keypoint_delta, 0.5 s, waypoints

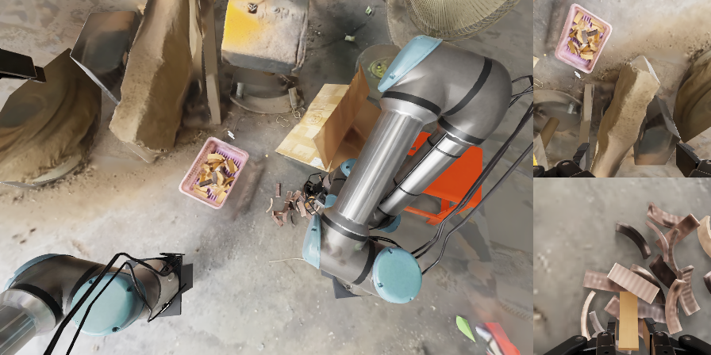R 236 989 206, -23 97 -12, -80 -12 58, 31. L -391 327 263, -3 87 50, -100 2 -8, 88. Camera 566, 4 96 29, 100 -4 0

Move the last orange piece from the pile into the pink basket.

R494518495499501505506502500
